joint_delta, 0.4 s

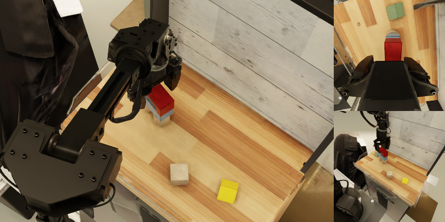R joints 19 9 17 2 66 -57, 292 97 104, -4 -1 -100, 96 -27 -3, 55. Camera 11 -147 849, 32 25 -91, 62 -79 0

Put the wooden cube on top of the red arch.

R405411554500523516501
